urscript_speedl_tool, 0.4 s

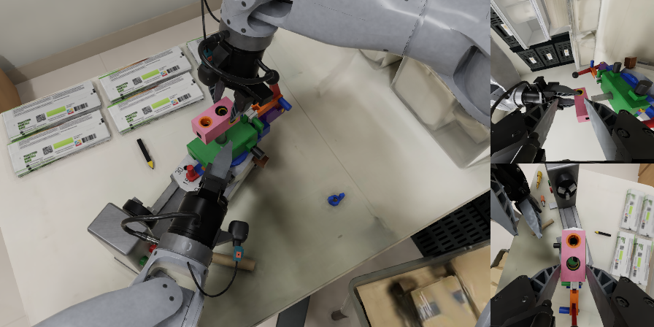R -34 580 400, -23 96 -16, -67 -4 74, 36. L -35 572 315, 31 -1 95, -19 98 7, 44. Camera 809, 0 89 46, 100 0 0

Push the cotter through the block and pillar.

speedl(in_tool([0.000, 0.013, 0.011, 0.07, -0.05, 0.03]), a=5) # right
rq_move(255) # right
speedl(in_tool([-0.001, 0.000, 0.000, 0.00, 0.00, 0.01]), a=5) # left
rq_move(116) # left
